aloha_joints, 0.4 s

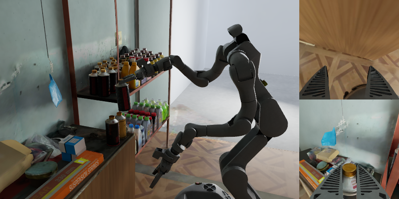R joints -33 -31 -6 -123 55 -58 -17, 710 -131 182, 88 34 -32, 34 -94 -6, 41. L joints 67 -1 1 -103 0 55 0, 447 216 -323, 51 -2 -86, -1 -100 2, 119. Base. Camera 283 1613 706, 12 -93 -34, -99 -13 0
[1.177, -0.013, 0.010, -1.797, 0.002, 0.956, -0.002, 0.99, -0.570, -0.548, -0.111, -2.152, 0.966, -1.009, -0.295, 0.34, 0.000, 0.000, 0.000]

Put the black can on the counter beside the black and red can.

[1.177, -0.013, 0.010, -1.797, 0.002, 0.956, -0.002, 0.99, -0.490, -0.342, -0.407, -2.093, 0.709, -0.955, -0.278, 0.00, 0.000, 0.000, -0.001]
